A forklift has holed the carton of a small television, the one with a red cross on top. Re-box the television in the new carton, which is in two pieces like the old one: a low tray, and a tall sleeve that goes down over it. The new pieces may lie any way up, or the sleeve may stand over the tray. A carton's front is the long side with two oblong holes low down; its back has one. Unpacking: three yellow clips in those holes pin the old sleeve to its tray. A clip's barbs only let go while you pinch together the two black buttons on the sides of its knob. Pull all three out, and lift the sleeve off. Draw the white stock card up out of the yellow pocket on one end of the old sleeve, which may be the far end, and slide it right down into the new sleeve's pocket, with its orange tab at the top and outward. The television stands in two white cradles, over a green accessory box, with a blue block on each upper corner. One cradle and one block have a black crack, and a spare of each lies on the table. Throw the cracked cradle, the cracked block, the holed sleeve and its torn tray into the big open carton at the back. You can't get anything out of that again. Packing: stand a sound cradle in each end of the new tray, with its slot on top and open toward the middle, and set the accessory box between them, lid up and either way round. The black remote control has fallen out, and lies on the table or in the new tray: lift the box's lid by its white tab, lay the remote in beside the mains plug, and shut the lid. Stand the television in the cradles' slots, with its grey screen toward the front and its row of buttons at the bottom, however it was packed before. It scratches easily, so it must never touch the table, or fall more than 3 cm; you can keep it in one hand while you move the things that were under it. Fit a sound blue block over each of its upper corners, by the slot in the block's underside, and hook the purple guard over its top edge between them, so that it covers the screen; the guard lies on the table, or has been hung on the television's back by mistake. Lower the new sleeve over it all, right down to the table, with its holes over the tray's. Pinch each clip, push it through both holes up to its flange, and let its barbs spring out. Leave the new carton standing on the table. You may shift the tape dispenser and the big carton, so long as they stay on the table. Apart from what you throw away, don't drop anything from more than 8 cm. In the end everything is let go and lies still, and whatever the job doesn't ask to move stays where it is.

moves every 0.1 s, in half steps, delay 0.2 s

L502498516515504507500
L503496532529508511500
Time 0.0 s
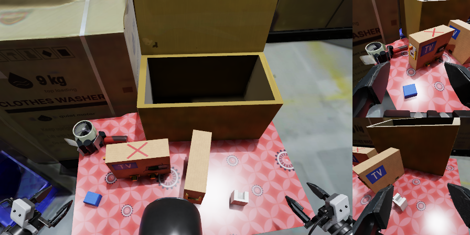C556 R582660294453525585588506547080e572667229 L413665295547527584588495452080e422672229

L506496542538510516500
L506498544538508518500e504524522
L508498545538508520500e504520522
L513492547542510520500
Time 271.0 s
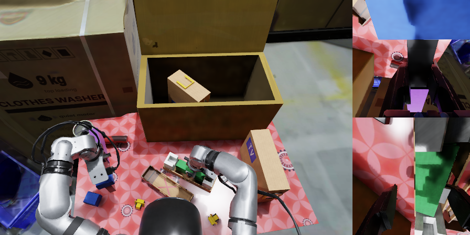C556 R515717332500598521455519413069e539645300 L429684322493599514407498462022e426632277

R503458510532502483500
R505462514521500490500
R510468517508500495500
R512476523
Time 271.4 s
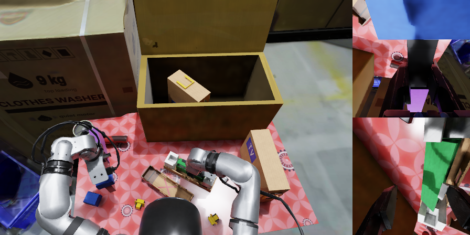C556 R516709335510591540457541419069e540642299 L429684322493599514407498462022e426632277

R515480531
R515484527
R514490525
R514494523
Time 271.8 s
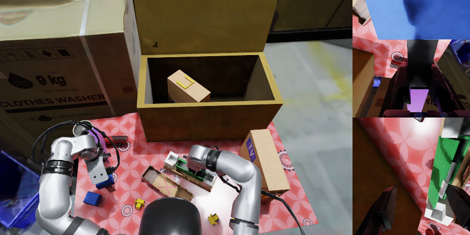C556 R517706338510591541458541419069e540639299 L429684322493599514407498462022e426632277

R512494523
R510494521
R508494519
R506496520
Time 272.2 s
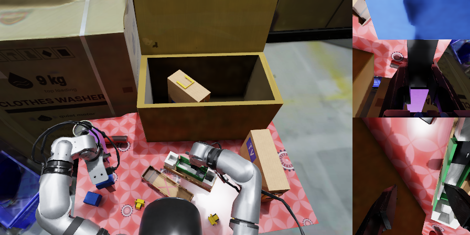C556 R520705341511591541458541419069e540639299 L429684322493599514407498462022e426632277

R506496520
R503496514
R501494508
R498496504
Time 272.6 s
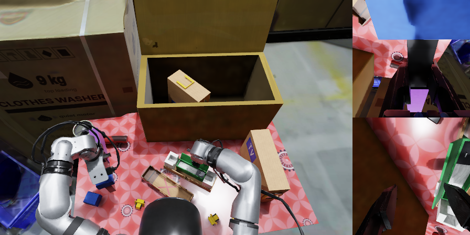C556 R521705343511591541457541420069e539639299 L429684322493599514407498462022e426632277

R498496504
R498496504
R498496504
R498496504
R498496504
R500496504
hold
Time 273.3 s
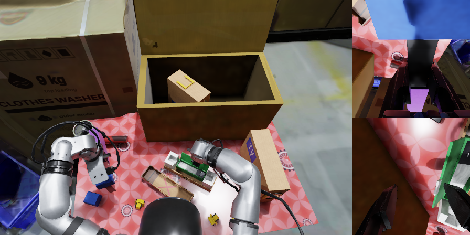C556 R521705344511590541457542420069e539639299 L429684322493599514407498462022e426632277

hold
hold
R500474502
R500448500
R508438495498502502500
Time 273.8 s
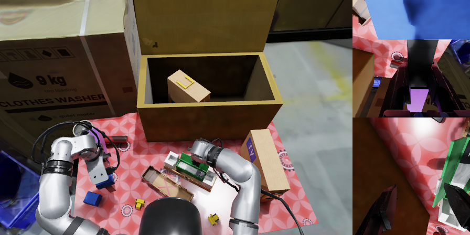C556 R521704344511590542458542420069e539638299 L429684322493599514407498462022e426632277

R513444487496506504500
R524464474491510509500
R533478465487514513500
R544500456484518518500
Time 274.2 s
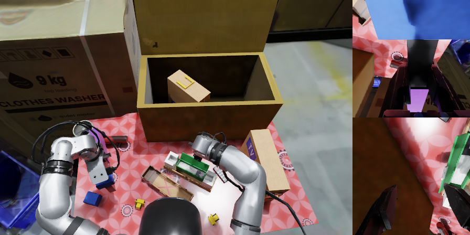C556 R522693345511590543456543421069e541632296 L429684322493599514407498462022e426632277

R547512451482518520500
R549526445482520522500
R551532443482520522500
R528526457486514517500
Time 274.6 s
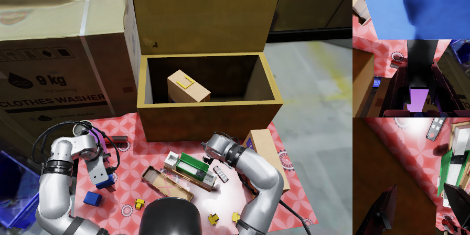C556 R532692338507593535443533425069e550630292 L429684322493599514407498462022e426632277

R526526459487514515475
R534534453486516517475
R534532455487516515486
R526540457488516517500
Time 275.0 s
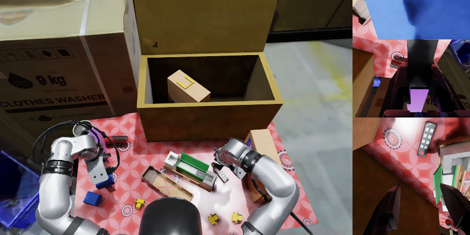C556 R540697331501596528432521430052e559632287 L429684322493599514407498462022e426632277

R524548459488518519500
R526548461488520517500
R510544477491512515500
R499542488495508513500
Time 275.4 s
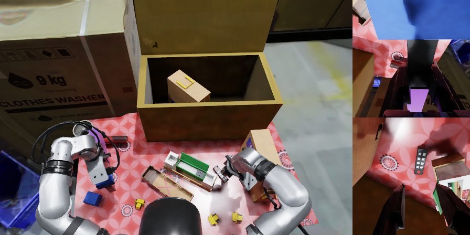C556 R547704324496597522423511437045e566635282 L429684322493599514407498462022e426632277

R497540494497506508500
R498532496497506506500
R500526496497504506500
R500524496496504504500
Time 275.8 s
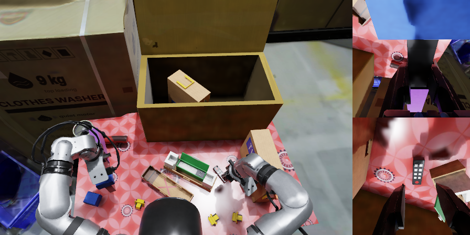C556 R548710322491598520419504441045e567638282 L429684322493599514407498462022e426632277

R498522496498504504500
R500520496e506520499
R499520494498504504500
R498516498
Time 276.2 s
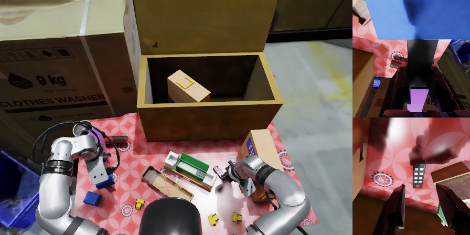C556 R548714321489598519418502443045e567640282 L429684322493599514407498462022e426632277

R498508500
R498506498
R498504496
R498504496
